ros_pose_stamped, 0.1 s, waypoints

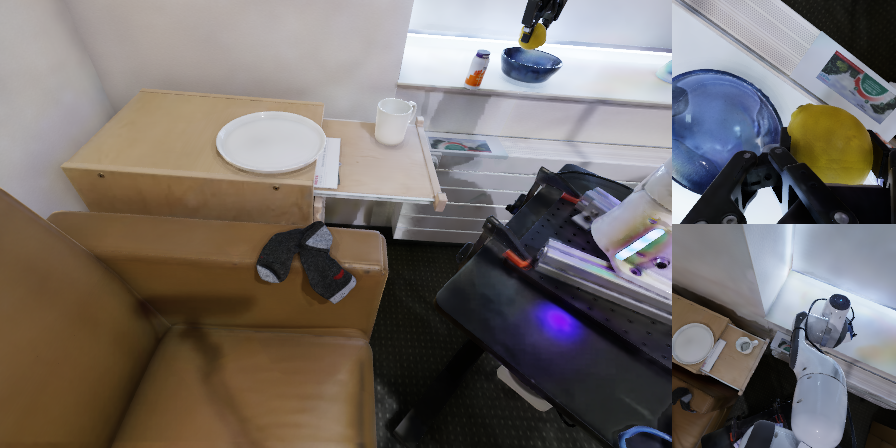R 453 -471 151, -3 -2 -100, 20 98 -2, 62. Camera 107 628 417, 48 -50 -72, -68 -73 5
pose: {position: {x: 0.4533, y: -0.4709, z: 0.1508}, orientation: {x: -0.100, y: -0.995, z: 0.010, w: 0.013}}
gripper: {position: 0.0624}

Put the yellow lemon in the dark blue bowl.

pose: {position: {x: 0.4720, y: -0.5326, z: 0.1501}, orientation: {x: -0.061, y: -0.998, z: 0.003, w: -0.001}}
gripper: {position: 0.0230}
